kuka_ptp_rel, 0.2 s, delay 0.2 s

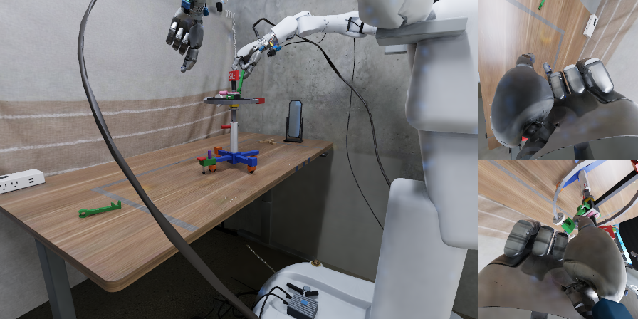R joints 68 -62 -117 -123 33 -28 17, 569 -62 368, -2 27 -96, -99 -10 -1, 8, tips -44 -153 230, -43 -166 229, -20 -142 134, 1 -143 131, 21 -149 123. L joints -51 77 88 -108 10 -22 -61, 544 304 381, 4 48 -87, 92 -36 -15, 23, tips -64 149 218, -63 181 219, -32 149 122, -11 151 120, 9 157 112. Camera -16 916 329, 50 -82 -27, -85 -52 0

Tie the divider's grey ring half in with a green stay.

R: PTP_REL {A1 -0.24, A2 -0.07, A3 0.06, A4 -0.76, A5 0.35, A6 -0.90, A7 -1.28}
R: GRIP(0.0)
L: GRIP(25.4)
L: SET_index({index_x -0.3, index_y 0.9, index_z 0.2})
